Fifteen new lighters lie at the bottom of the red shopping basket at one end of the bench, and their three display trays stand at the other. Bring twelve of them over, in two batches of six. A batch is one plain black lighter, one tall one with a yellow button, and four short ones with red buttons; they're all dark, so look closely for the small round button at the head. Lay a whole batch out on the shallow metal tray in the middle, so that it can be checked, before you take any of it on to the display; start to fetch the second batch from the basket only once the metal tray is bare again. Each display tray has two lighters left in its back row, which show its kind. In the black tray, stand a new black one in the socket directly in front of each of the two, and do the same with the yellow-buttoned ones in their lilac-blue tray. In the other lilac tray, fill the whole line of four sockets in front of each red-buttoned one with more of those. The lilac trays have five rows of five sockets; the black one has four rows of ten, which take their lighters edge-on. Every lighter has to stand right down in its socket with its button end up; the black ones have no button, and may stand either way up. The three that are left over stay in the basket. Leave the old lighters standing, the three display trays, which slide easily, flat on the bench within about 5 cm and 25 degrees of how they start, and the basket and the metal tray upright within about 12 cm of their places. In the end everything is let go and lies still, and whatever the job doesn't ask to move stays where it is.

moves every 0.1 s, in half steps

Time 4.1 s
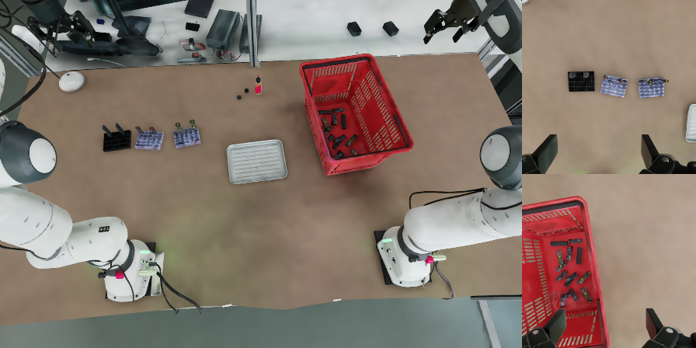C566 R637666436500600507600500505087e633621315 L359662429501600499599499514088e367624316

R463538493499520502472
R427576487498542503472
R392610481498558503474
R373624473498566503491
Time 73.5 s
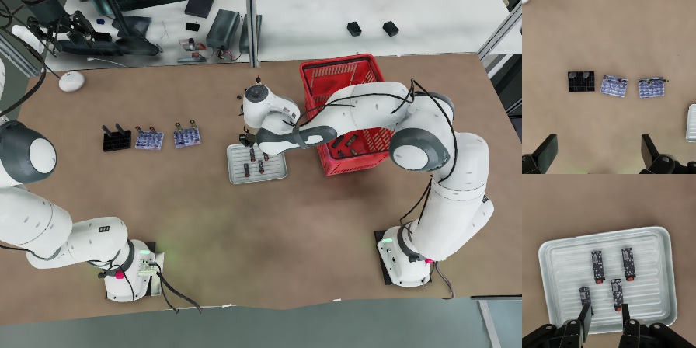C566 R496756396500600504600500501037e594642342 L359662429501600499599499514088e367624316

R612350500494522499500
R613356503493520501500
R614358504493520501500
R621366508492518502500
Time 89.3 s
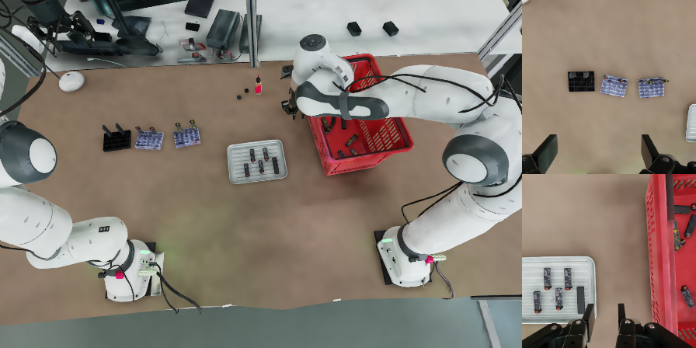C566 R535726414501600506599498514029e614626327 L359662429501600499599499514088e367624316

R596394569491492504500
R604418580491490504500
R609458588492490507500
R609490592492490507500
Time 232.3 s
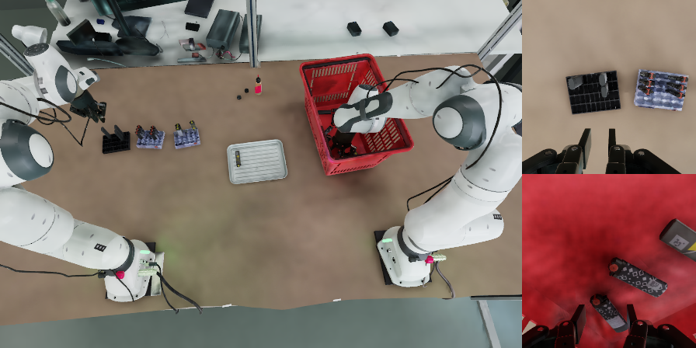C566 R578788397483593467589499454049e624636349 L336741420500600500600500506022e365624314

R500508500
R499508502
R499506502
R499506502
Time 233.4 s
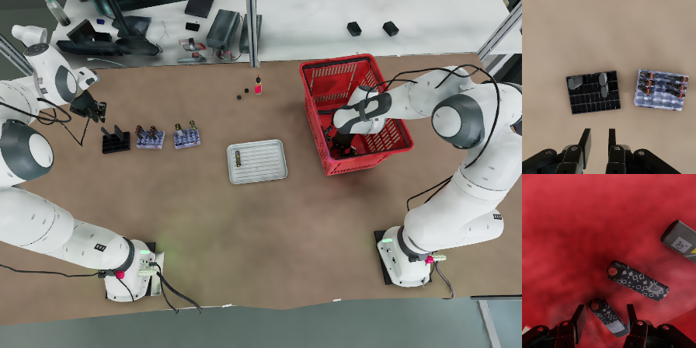C566 R578790397483593467589499454049e623637350 L336741420500600500600500506022e365624314

R499500502500500500460
R499500502500500500460
R499500502500500500460
R499500502500500500470
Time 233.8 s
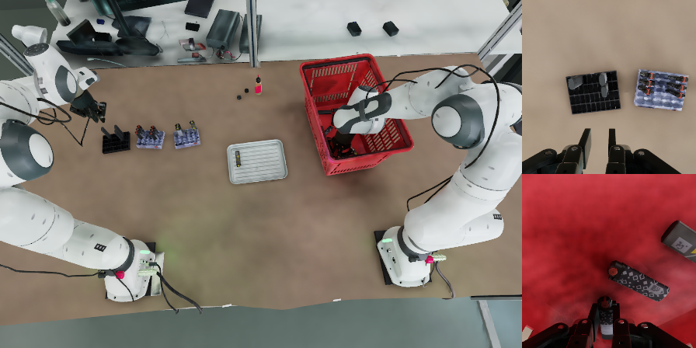C566 R578790397483593467589500454019e623637350 L336741420500600500600500506022e365624314

R499500502499500502480
R499500502499500502481
R499500502500500500481
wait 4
R499498497
hold
hold
R499500497
R499460497
R499420497
R499392497
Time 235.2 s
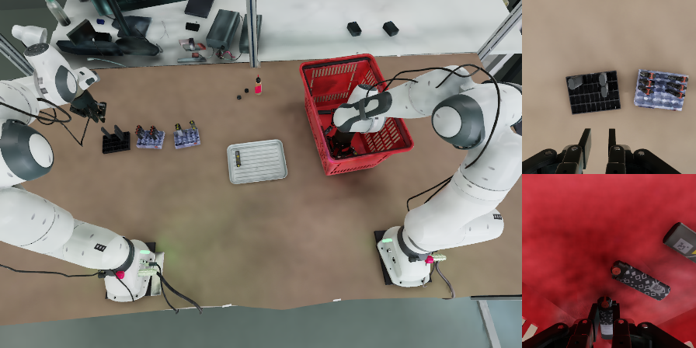C566 R578789398483593467589500454019e623637350 L336741420500600500600500506022e365624314

R501372494
R503376490
R506388485
R507414483
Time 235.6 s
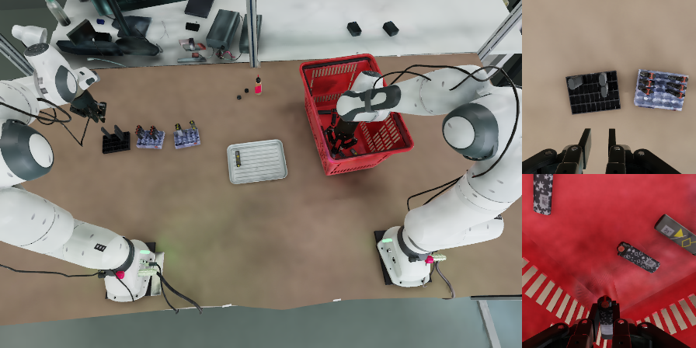C566 R577772399483593467590501456019e624630340 L336741420500600500600500506022e365624314

R508434482
R509456480498506499490
R509472480498506499490
R511480481498506499490
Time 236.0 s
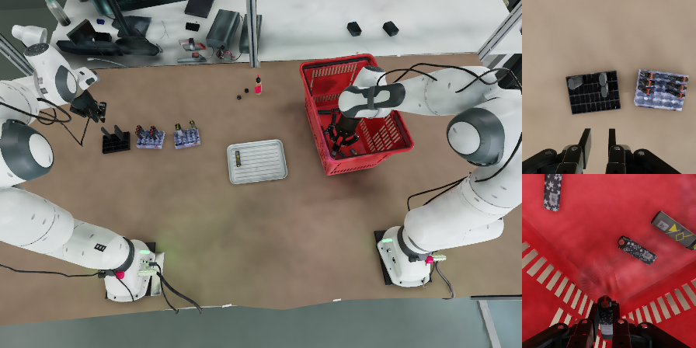C566 R577768399483593467590501456019e624628336 L336741420500600500600500506022e365624314

R511482481497506498490
R511482481498506499490
R510482483
R509482484
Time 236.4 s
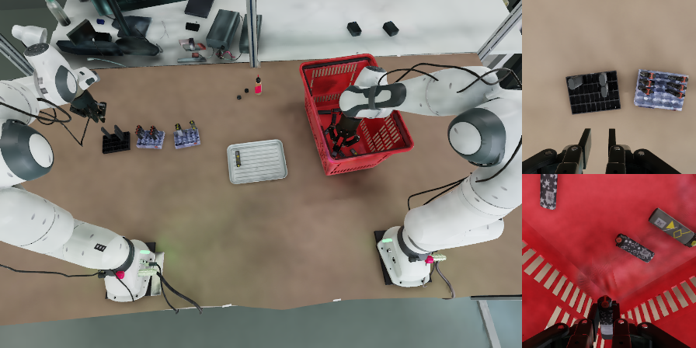C566 R577767398482593467589501455019e624628336 L336741420500600500600500506022e365624314

R507484488
R504488493
R500494496
hold
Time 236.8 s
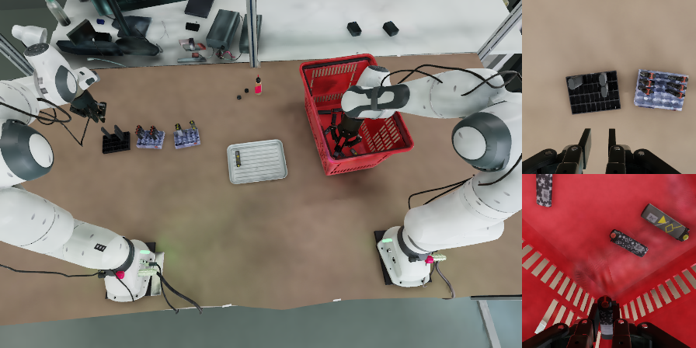C566 R578765397483593467588500453019e625626333 L336741420500600500600500506022e365624314

R499504502
R498506503
R497504505
R497504505
R497504505
R497504505
R497504505
R497504505
R497452505500498500490
R495400504500496500490
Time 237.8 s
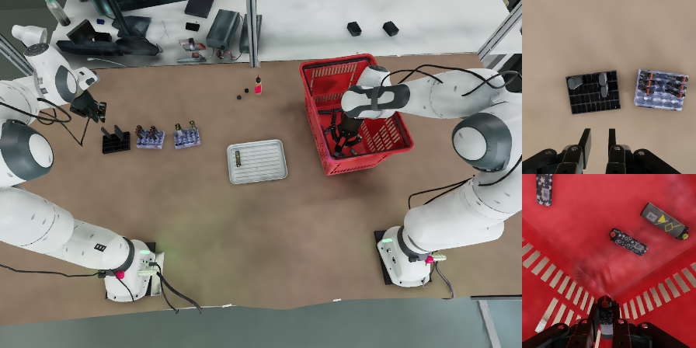C566 R578765397483593467589500453019e625626332 L336741420500600500600500506022e365624314

R494368503510474508490
R494350503520452513490
R495352497528432520490
R494362490530422521490
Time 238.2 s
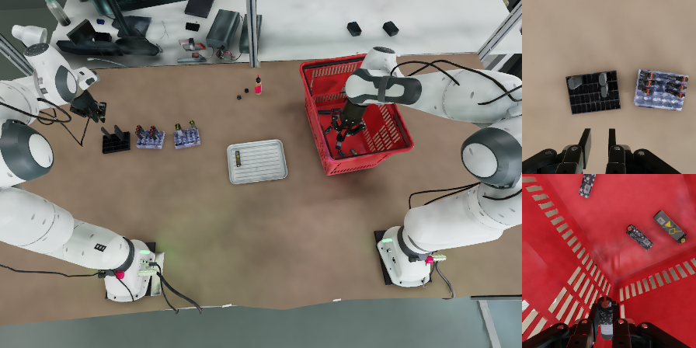C566 R576747399483594469595507470019e625623322 L336741420500600500600500506022e365624314

R491370488531420519490
R485376490531418519490
R465384492530416516490
R451390493530416516490
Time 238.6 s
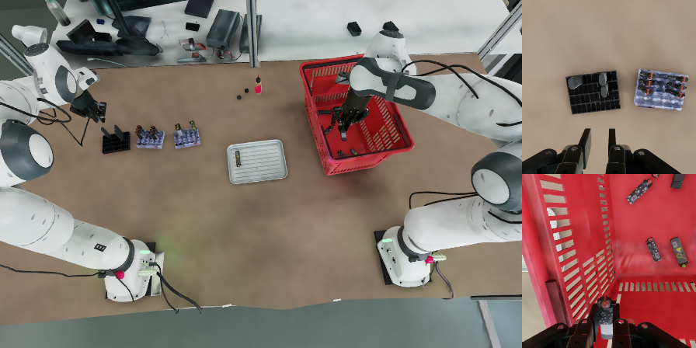C566 R572727398485596478597519516019e625621308 L336741420500600500600500506022e365624314

R429406495529414514490
R416422495528414511490
R405442498527412508490
R402458500528412504490
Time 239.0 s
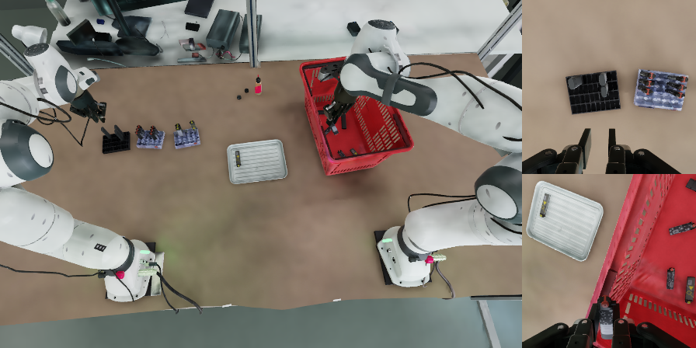C566 R558715397484598485580521556019e624620304 L336741420500600500600500506022e365624314

R400476507529412502490
R397490516530412500490
R391508524530412500490
R388522529528410499490
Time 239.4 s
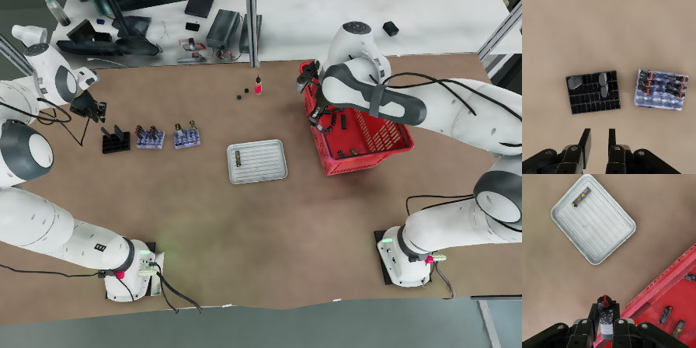C566 R542712395487599493549512586019e622621306 L336741420500600500600500506022e365624314

R388538529529410498490
R388546529527410497490
R392558529526410494490
R395566529526410494490
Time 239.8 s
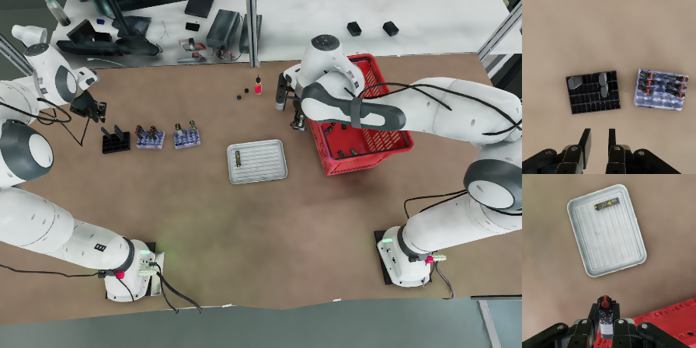C566 R527719396490599501509500600019e618623315 L336741420500600500600500506022e365624314

R400576527524410493490
R403582526525410491490
R409588525524410490490
R412592522525410489490
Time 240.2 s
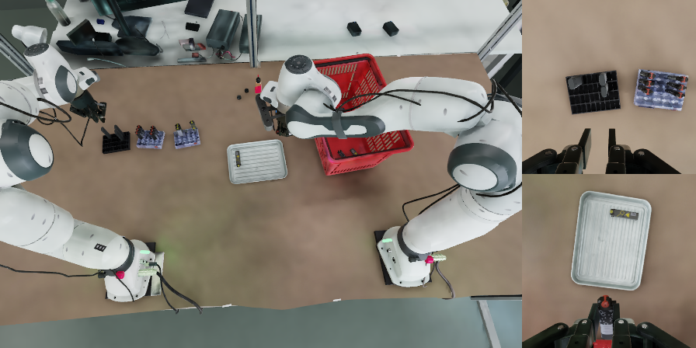C566 R515731397492599509466489594019e612626326 L336741420500600500600500506022e365624314

R418598521523410488490
R420600520524410486490
R423604519522410485490
R423604519523410483490
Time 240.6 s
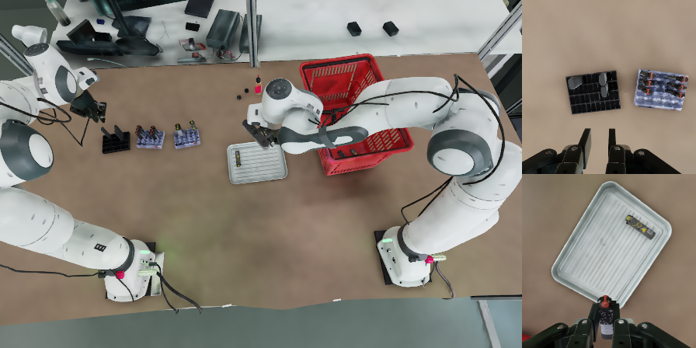C566 R505746398495598516430485570019e605633336 L336741420500600500600500506022e365624314

R425606520521410482490
R427606521522412480490
R429604520522412478490
R429600520523412476490
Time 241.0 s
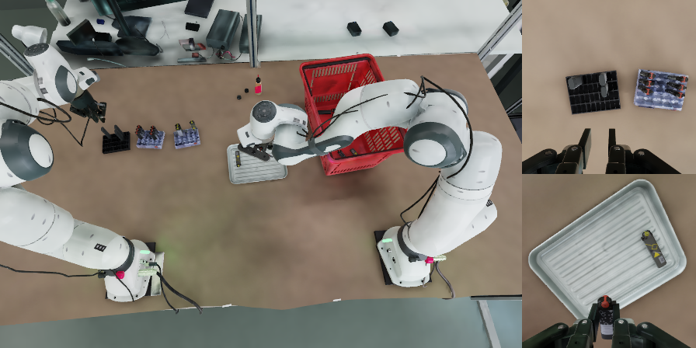C566 R497761398497597524406489534019e598641344 L336741420500600500600500506022e365624314

R435594519521412475490
R440590517522412473490
R451594519515434481490
R461598517511458488490
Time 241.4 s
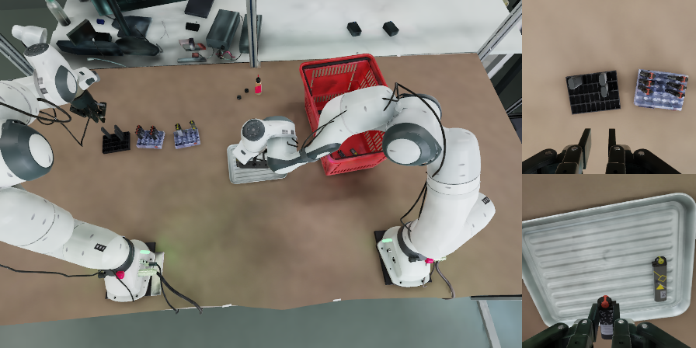C566 R492772398498596529400498500019e591649348 L336741420500600500600500506022e365624314

R470592518507474495490
R477586517508482498490
R480566516507486499490
R483550514507488499490
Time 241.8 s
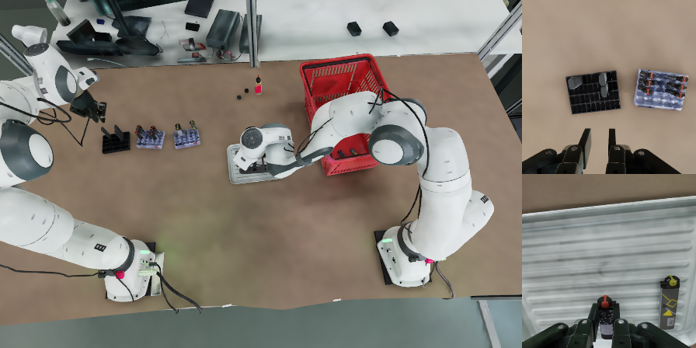C566 R490786399499596530400501493019e586657352 L336741420500600500600500506022e365624314

R483530511506490501490
R483516511506492501490
R484508509506492501490
R485506510509492500490
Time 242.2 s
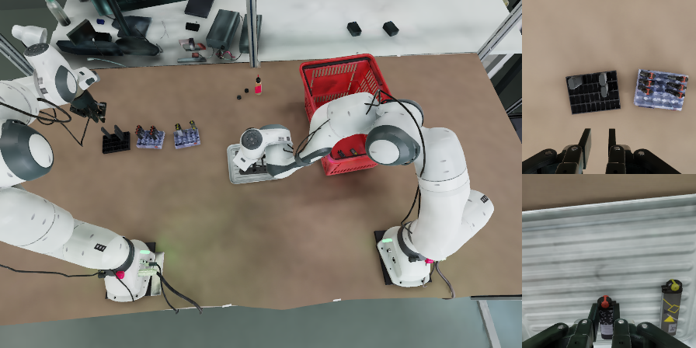C566 R490788399498596529400500493019e585659352 L336741420500600500600500506022e365624314

R487506507507492499490
R489508508507492499490
R490508506506494501490
R493508505
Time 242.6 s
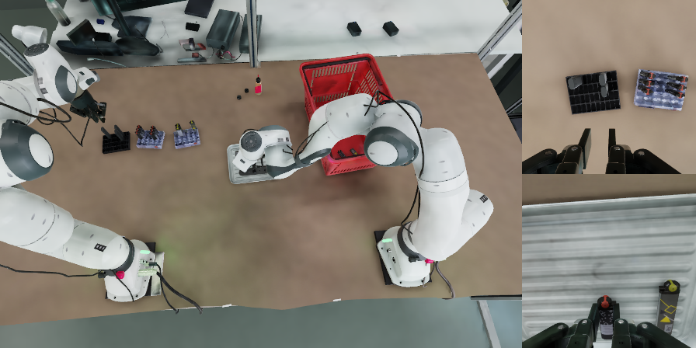C566 R488788400497595532401501489019e584660352 L336741420500600500600500506022e365624314

R496506503
hold
hold
hold
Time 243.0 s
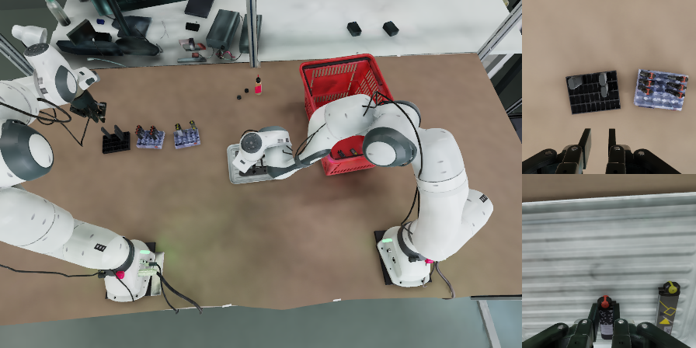C566 R488789400497594533401500489019e584660352 L336741420500600500600500506022e365624314

hold
hold
hold
R501496498498500499514
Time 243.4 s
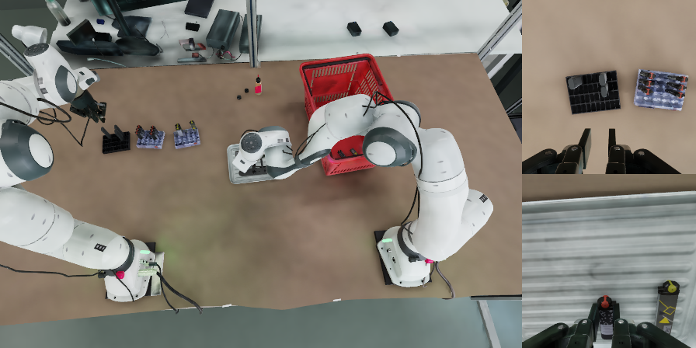C566 R488789400497594533401500489019e584660352 L336741420500600500600500506022e365624314

R501496498498500499509
R501496498498500499509
R503496499
R503482499
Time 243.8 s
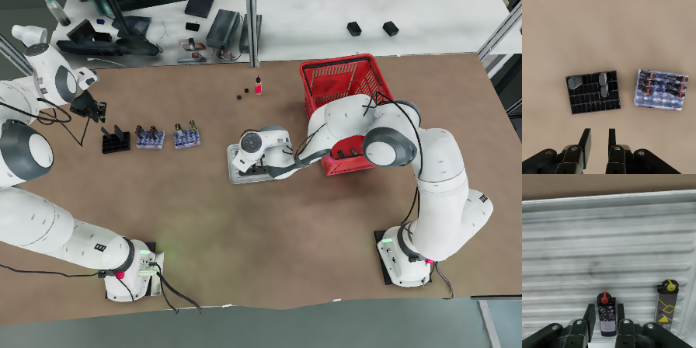C566 R488789401497594533401500489028e584660352 L336741420500600500600500506022e365624314

R504466497
R521420507497502498507
R544376515495504497507
R573344525492506498507
